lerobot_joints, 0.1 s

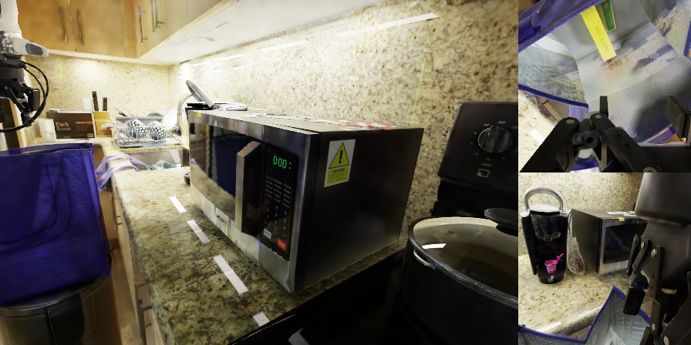R joints 1 0 49 -113 7 122 0, 370 468 242, 0 19 -98, -73 67 13, 58. Camera 318 -450 328, 71 65 -28, 68 -73 5
{"j1.pos": 0.7, "j2.pos": -0.1, "j3.pos": 48.6, "j4.pos": -112.7, "j5.pos": 7.3, "j6.pos": 121.5, "j7.pos": -0.2, "grip.pos": 66}

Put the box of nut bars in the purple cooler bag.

{"j1.pos": 0.5, "j2.pos": 0.5, "j3.pos": 49.1, "j4.pos": -111.8, "j5.pos": 7.3, "j6.pos": 121.0, "j7.pos": -0.1, "grip.pos": 66}
